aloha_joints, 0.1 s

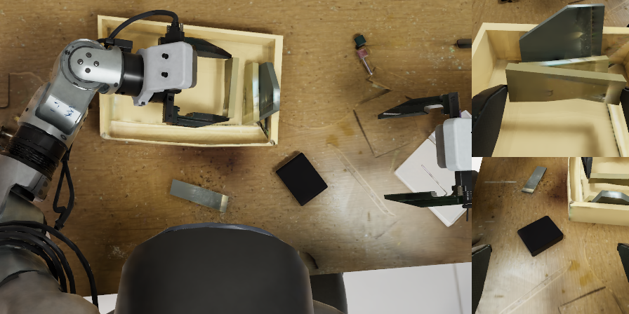R joints -12 -70 7 5 42 -16 88, 189 -174 127, -7 87 -49, 100 7 -2, 82. L joints -45 39 -38 23 -26 -1 -65, 274 14 43, -3 -91 -42, -100 3 2, 72. Camera 126 11 844, 8 -2 -100, 2 -100 2
[-0.788, 0.678, -0.670, 0.397, -0.446, -0.018, -1.130, 0.88, -0.208, -1.219, 0.128, 0.080, 0.731, -0.275, 1.540, 1.00]

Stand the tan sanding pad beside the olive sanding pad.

[-0.787, 0.655, -0.675, 0.439, -0.435, -0.055, -1.132, 0.74, -0.208, -1.219, 0.128, 0.080, 0.731, -0.275, 1.540, 1.00]
